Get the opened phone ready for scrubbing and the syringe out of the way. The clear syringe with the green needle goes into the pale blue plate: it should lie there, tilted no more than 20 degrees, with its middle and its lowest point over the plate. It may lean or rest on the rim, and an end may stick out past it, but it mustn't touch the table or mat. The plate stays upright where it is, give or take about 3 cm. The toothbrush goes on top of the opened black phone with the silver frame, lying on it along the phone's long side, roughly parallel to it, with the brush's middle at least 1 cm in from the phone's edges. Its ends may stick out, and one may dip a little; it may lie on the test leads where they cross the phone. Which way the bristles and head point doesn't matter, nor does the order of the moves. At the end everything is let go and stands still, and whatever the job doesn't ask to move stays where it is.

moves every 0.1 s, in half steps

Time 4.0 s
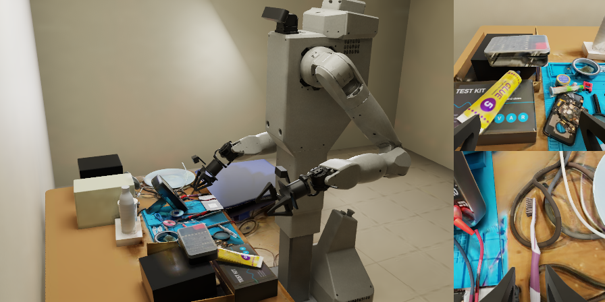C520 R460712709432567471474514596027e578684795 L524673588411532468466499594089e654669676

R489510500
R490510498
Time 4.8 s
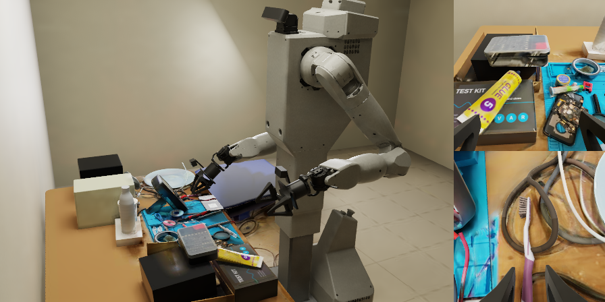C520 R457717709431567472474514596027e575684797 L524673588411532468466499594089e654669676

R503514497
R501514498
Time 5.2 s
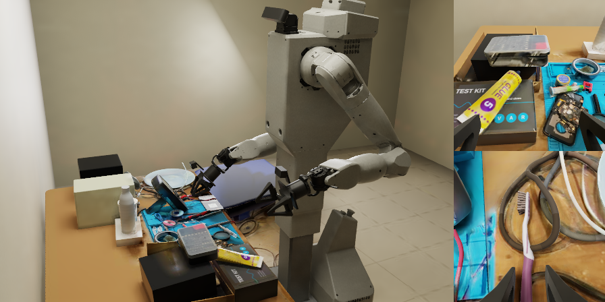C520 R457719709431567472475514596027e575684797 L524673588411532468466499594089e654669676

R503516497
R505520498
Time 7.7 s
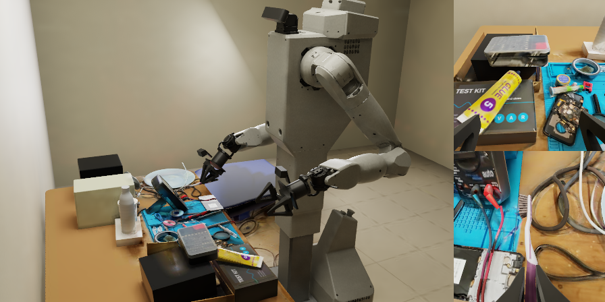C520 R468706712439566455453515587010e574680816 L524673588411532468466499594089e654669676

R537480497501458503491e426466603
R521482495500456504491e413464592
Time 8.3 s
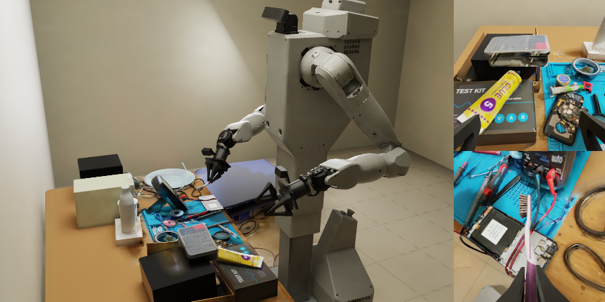C520 R477704708465566433420516558010e551670838 L524673588411532468466499594089e654669676

R492496486500464504491e398462535
R493496485500464504491e398460529
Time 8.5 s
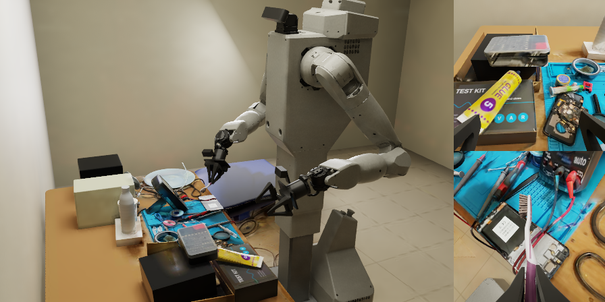C520 R479704705477566428412517544010e540667841 L524673588411532468466499594089e654669676

R488498485500462504491
R483496483500464506491
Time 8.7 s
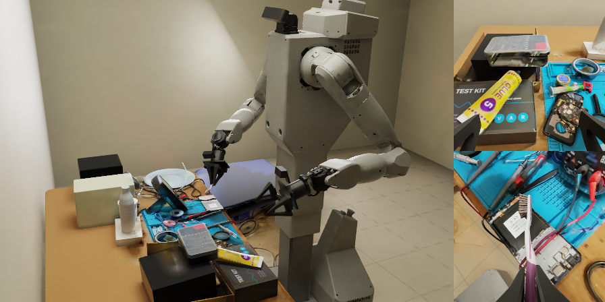C520 R480705705485566426408517534010e533664843 L524673588411532468466499594089e654669676

R480496480500464506491
R489498477499462504491
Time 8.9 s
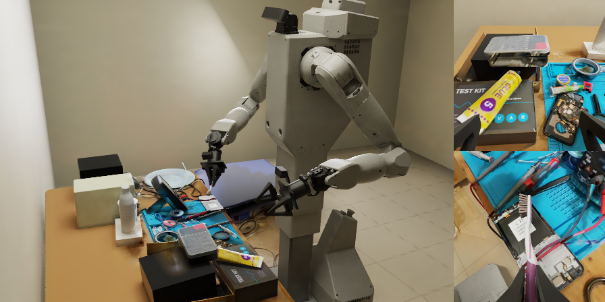C520 R479705702494566425404516522010e526662842 L524673588411532468466499594089e654669676

R487498478499462504491
R482498479498464506491
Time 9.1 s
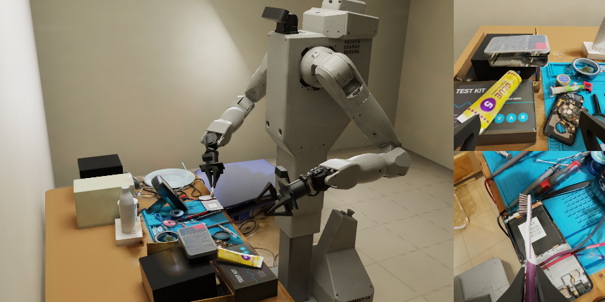C520 R480706699507565425401516504010e518660840 L524673588411532468466499594089e654669676

R482500480498464506491
R485502482499464504491
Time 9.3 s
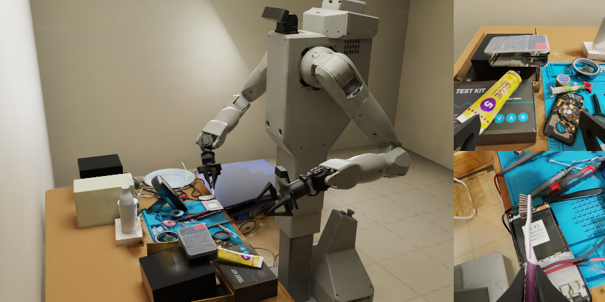C520 R480707698514565425401516495010e513658839 L524673588411532468466499594089e654669676

R487510478499468504491
R486516476499476504491
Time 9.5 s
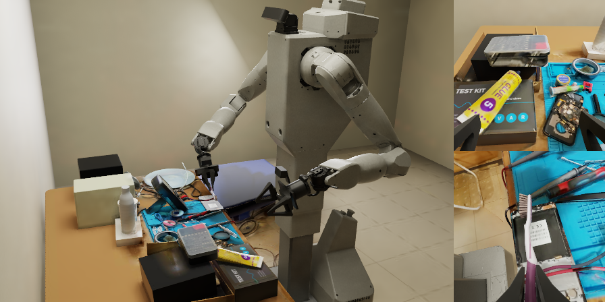C520 R479709697524566428403515481010e507657835 L524673588411532468466499594089e654669676

R493516474497482501491
R497510480497488501491
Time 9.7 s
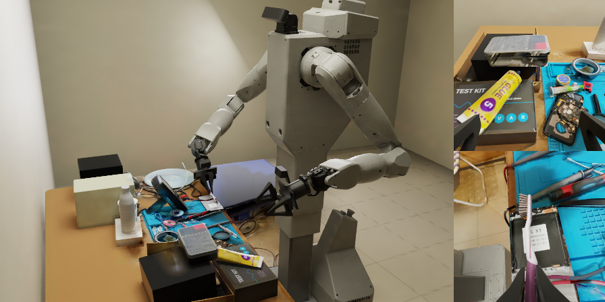C520 R479711695528565430404515476010e505658832 L524673588411532468466499594089e654669676

R496510488499492502491
R501512492499494502491
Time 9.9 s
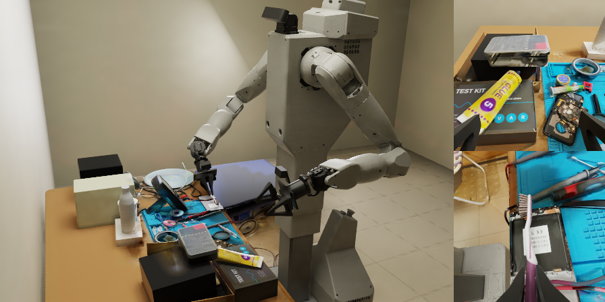C520 R479713694529566430405515474010e504658830 L524673588411532468466499594089e654669676

R496510492499494502491
R498510493497494501491
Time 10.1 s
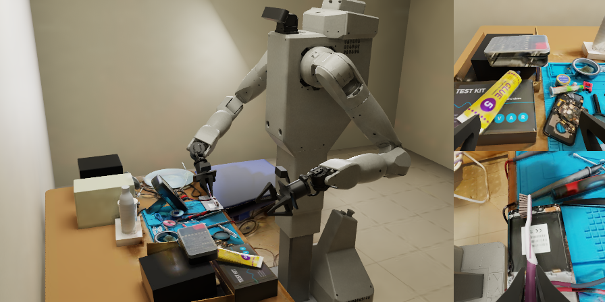C520 R479714694531566431405515472010e504658830 L524673588411532468466499594089e654669676

R498510493497494501491
R498512493
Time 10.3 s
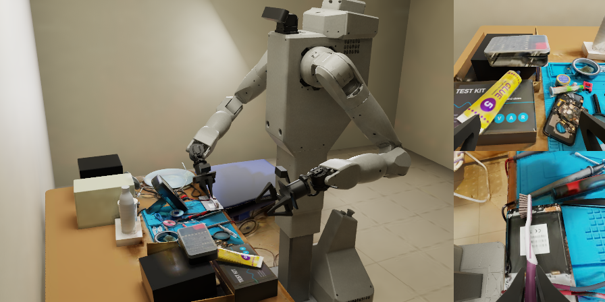C520 R478715693531565431405514471010e503658829 L524673588411532468466499594089e654669676

R500506494
R500498496
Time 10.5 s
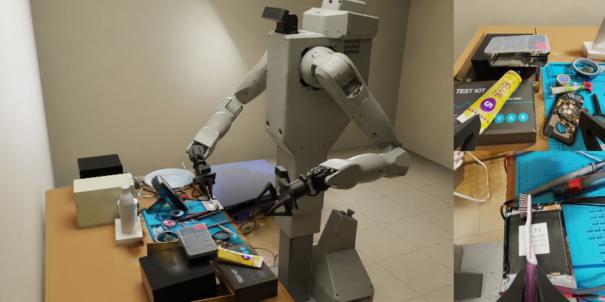C520 R479716693532565431406515471010e503659828 L524673588411532468466499594089e654669676

R499496497
R499496497
R499496497
R499496497
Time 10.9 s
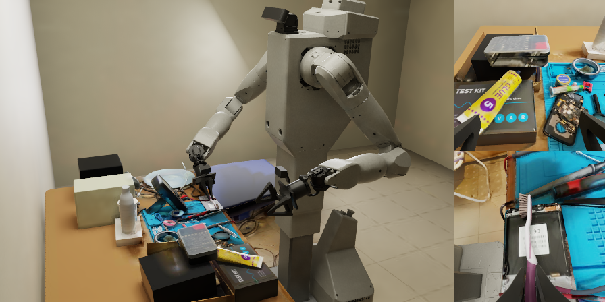C520 R478716693532565431406514470010e503659828 L524673588411532468466499594089e654669676

hold
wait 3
R500500500500498500514
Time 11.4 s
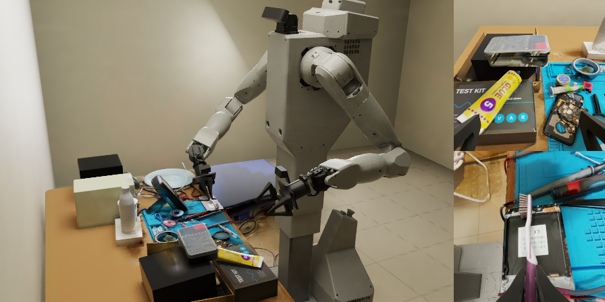C520 R478716693532565431406514470010e503659828 L524673588411532468466499594089e654669676

R500500500500498500513
R500500500500500500511
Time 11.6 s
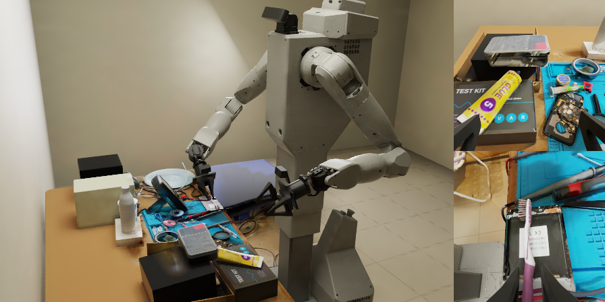C520 R479716692532565431406514469020e503659828 L524673588411532468466499594089e654669676

hold
hold
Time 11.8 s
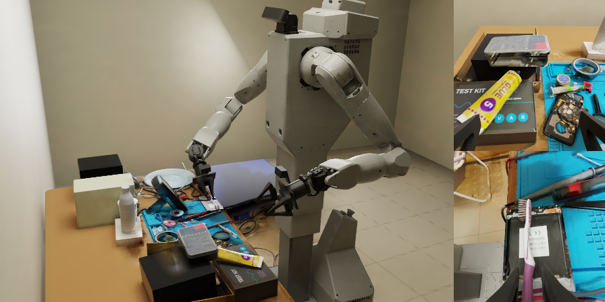C520 R478716692532565431406514469020e503659828 L524673588411532468466499594089e654669676

hold
R501478498
R501458496
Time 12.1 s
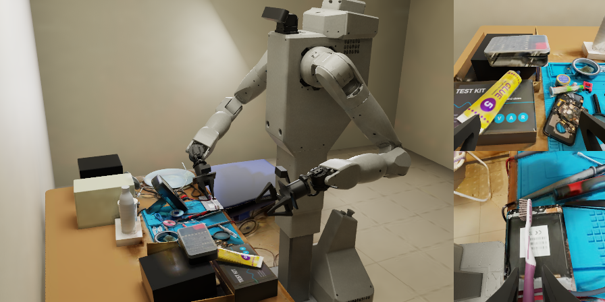C520 R479715692532565432406515469020e503659828 L524673588411532468466499594089e654669676

R511436470501496503500
R514420445500492504500
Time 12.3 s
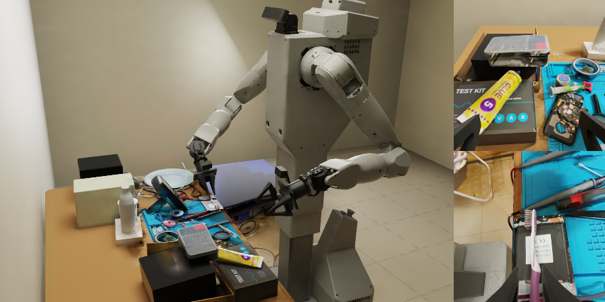C520 R480709690533567433406515469020e501658827 L524673588411532468466499594089e654669676

R521442427502488507500
R527468416499486508500
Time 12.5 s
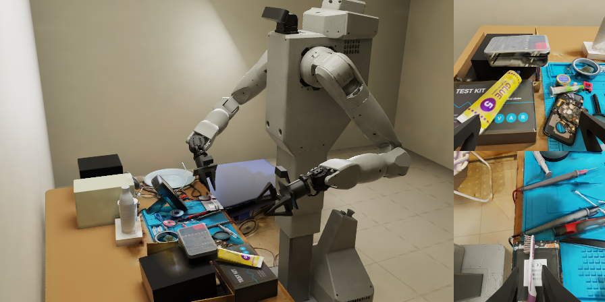C520 R481703685533567434407512466020e498658823 L524673588411532468466499594089e654669676

R532494420502486507500
R519498449502492505500
